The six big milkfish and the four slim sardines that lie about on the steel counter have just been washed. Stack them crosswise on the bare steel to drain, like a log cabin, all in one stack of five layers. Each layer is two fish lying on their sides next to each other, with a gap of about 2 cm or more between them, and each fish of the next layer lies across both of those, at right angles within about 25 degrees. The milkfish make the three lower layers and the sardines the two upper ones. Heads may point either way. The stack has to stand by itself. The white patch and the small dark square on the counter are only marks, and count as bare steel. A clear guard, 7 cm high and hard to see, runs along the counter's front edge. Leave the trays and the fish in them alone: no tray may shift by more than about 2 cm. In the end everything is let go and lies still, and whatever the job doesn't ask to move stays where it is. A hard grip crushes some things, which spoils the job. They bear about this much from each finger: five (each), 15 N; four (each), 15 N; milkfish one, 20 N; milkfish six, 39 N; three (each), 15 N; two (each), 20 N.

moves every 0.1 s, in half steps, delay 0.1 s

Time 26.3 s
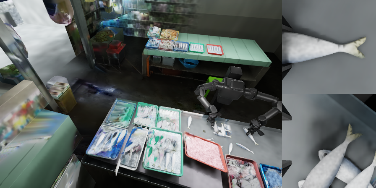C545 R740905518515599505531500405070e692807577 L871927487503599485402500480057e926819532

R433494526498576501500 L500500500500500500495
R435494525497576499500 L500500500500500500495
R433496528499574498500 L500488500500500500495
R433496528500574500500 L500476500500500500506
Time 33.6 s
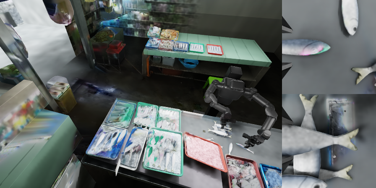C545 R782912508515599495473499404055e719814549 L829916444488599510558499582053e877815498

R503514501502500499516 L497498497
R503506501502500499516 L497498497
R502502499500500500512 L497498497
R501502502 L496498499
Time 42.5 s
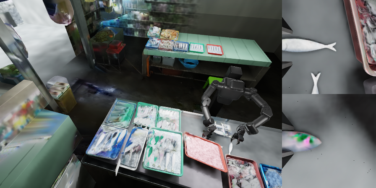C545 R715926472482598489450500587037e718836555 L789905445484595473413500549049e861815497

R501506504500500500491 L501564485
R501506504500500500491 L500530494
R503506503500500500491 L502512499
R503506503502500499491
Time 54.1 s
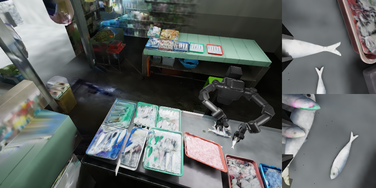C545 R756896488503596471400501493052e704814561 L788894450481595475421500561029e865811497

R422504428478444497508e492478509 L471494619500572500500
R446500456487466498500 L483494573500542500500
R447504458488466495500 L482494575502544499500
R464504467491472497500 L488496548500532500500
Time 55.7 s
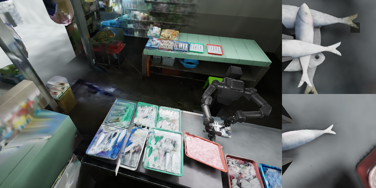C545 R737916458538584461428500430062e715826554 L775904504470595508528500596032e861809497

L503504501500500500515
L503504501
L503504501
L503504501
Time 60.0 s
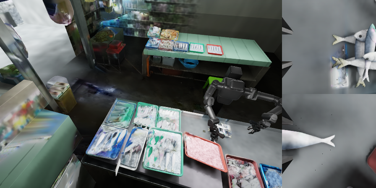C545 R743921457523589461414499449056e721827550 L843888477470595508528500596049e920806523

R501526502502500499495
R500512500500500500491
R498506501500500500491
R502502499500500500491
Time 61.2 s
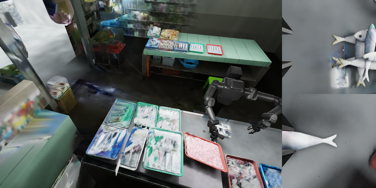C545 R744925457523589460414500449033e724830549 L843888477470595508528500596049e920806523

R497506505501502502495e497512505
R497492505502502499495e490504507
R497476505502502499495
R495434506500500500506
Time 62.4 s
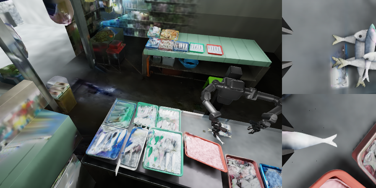C545 R740894463522589461414499450032e709813556 L843888477470595508528500596049e920806523

R501492497
R501492497
R501492496
R501494497
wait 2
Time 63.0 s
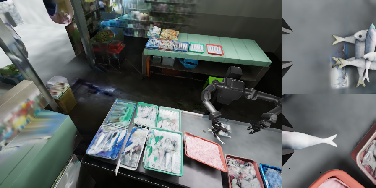C545 R741894462522589461414499450032e709813556 L843888477470595508528500596049e920806523

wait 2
R519498513500488500500
R538498526500476500500
R573496550500454500500
R596494572500438500500
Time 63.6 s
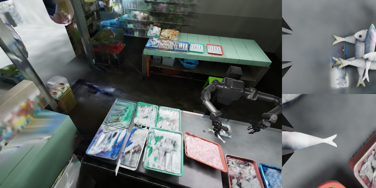C545 R746893466527589464421500439032e708812557 L843888477470595508528500596049e920806523

R613500584500428500500
R613508586500426500500
R592530571503442501500
R570544553503456501500
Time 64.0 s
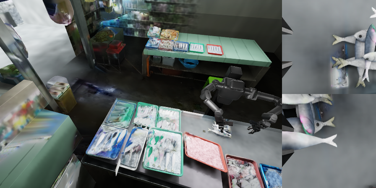C545 R768893481541589481459499409032e707809558 L843888477470595508528500596049e920806523

R535550531502476499500
R514548517502492499500
R500536506
R501526504
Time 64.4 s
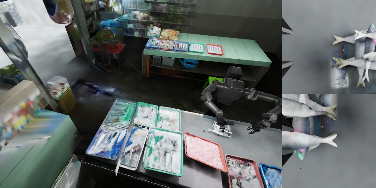C545 R774901487544589488473500404032e709812556 L843888477470595508528500596049e920806523

R500514500500500500519
R500508500500500500519
R502502499500500500514
hold
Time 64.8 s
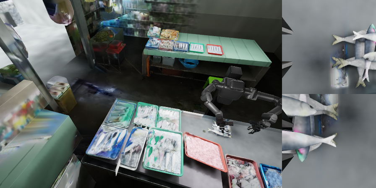C545 R774903487544589487473500404048e709813556 L843888477470595508528500596049e920806523

hold
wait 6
R500486500
R500472500
R484438509
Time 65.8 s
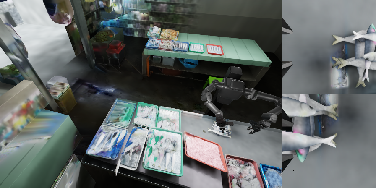C545 R775903487543589488472500404050e710813556 L843888477470595508528500596049e920806523

R469416520
R429430540498502501500
R402458563498504501500
R383484575500506500500
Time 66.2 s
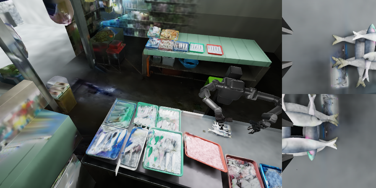C545 R765890493543589487472500404050e701805565 L843888477470595508528500596049e920806523

R388490578500504500500
R388494578500506500500
R388494578
R388494576499506498500
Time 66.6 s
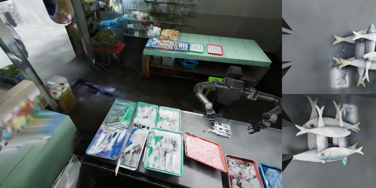C545 R742888509543589486468500405050e688803587 L843888477470595508528500596049e920806523

R388496576499506498500
R393496574500506500500
R399494570500506500500
R424494552
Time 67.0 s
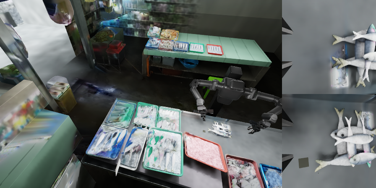C545 R719888524542589485465500406050e683805610 L843888477470595508528500596049e920806523

R444496535
R474498517
R491498505
hold
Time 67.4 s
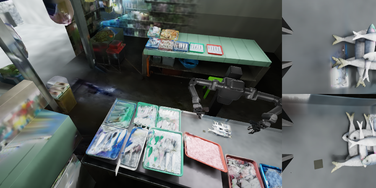C545 R710888530542589484464500407050e683808620 L843888477470595508528500596049e920806523

hold
hold
hold
hold
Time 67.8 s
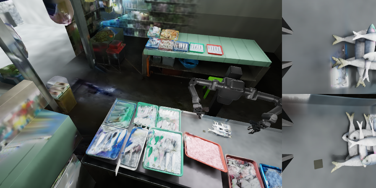C545 R710887530542589484464500407050e683808620 L843888477470595508528500596049e920806523

hold
hold
hold
hold
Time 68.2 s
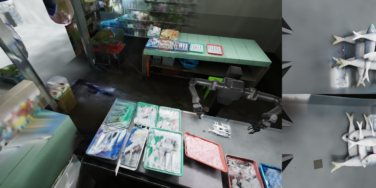C545 R710887530542589484464500407050e683808620 L843888477470595508528500596049e920806523

hold
hold
hold
hold
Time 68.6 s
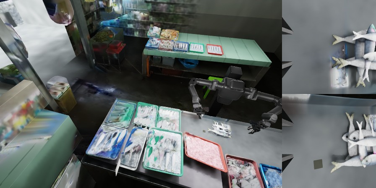C545 R710887530542589484464500407050e683808620 L843888477470595508528500596049e920806523

done
